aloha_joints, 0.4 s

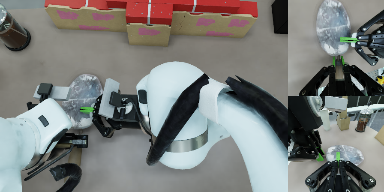R joints 48 20 -2 -121 124 142 -141, 433 151 61, 17 91 -38, 98 -20 -2, 0. L joints -16 -19 -17 -157 -24 150 -5, 362 179 51, 11 -20 -97, -10 -98 19, 23. Camera 300 5 650, 27 0 -96, -5 -100 -1
[-0.273, -0.336, -0.296, -2.748, -0.419, 2.618, -0.083, 0.26, 0.833, 0.347, -0.037, -2.108, 2.168, 2.472, -2.457, 0.00]

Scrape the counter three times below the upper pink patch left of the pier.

[-0.283, -0.299, -0.302, -2.762, -0.433, 2.669, -0.077, 0.00, 0.835, 0.385, -0.035, -2.099, 2.204, 2.454, -2.498, 0.00]
